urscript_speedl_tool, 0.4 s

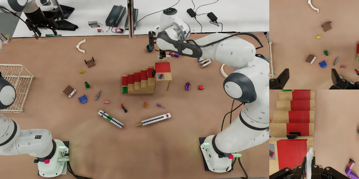R 168 944 713, -1 100 -1, -3 1 100, 13. L -495 744 716, 5 100 -3, 100 -5 1, 87. Camera 1206, -1 90 44, 100 1 0

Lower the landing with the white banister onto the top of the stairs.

speedl(in_tool([0.001, 0.000, 0.011, 0.00, 0.00, 0.00]), a=5) # right
rq_move(254) # right
speedl(in_tool([0.000, 0.000, 0.000, 0.00, 0.00, 0.00]), a=5) # left
rq_move(0) # left
